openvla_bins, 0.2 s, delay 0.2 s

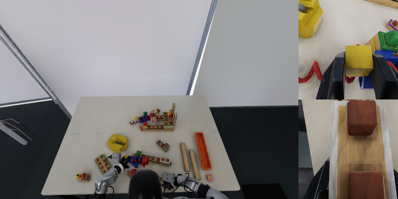R 80 504 888, -69 37 62, 21 -72 67, 31. L -138 366 923, 39 -26 88, 90 -12 -43, 24. Camera 1015, 0 -67 -74

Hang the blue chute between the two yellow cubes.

128 130 130 128 128 128 57 128 128 128 128 128 128 27
